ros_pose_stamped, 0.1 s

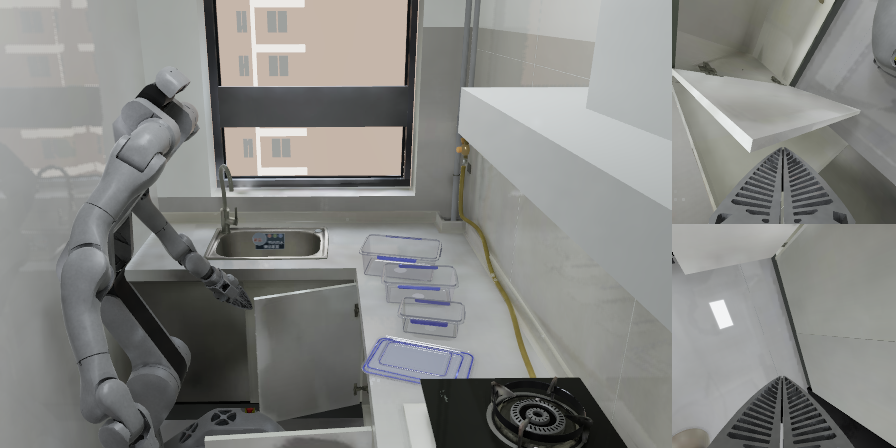R 187 -673 -93, 44 -16 -88, 83 -30 47, 0. L 135 458 -105, 53 38 -76, -61 -45 -65, 0. Base. Camera 436 -1584 978, 2 94 -34, 100 -2 0
right_pose: {position: {x: 0.1872, y: -0.6733, z: -0.0926}, orientation: {x: 0.795, y: 0.556, z: 0.139, w: 0.197}}
right_gripper: {position: 0.0000}
left_pose: {position: {x: 0.1353, y: 0.4579, z: -0.1046}, orientation: {x: -0.836, y: 0.423, z: -0.162, w: 0.309}}
left_gripper: {position: 0.0000}
base: {forward: 0.0000, left: 0.0000, turn_left: 0.000}

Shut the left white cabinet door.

right_pose: {position: {x: 0.1872, y: -0.6735, z: -0.0926}, orientation: {x: 0.795, y: 0.556, z: 0.139, w: 0.198}}
left_pose: {position: {x: 0.1381, y: 0.4770, z: -0.1009}, orientation: {x: -0.781, y: 0.535, z: -0.185, w: 0.264}}
